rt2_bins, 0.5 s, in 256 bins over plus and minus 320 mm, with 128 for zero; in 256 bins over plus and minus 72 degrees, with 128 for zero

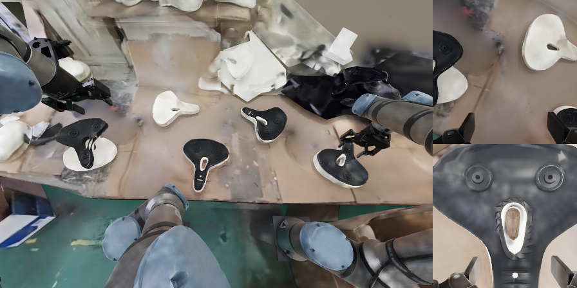R 382 -631 59, -23 18 -95, 60 80 1, 87. L 374 417 374, 25 0 -97, 34 -94 9, 87. Camera 51 21 759, 46 1 -89, 3 -100 0

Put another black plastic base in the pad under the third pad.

0 135 123 157 128 128 128 1 116 166 99 133 122 129 0
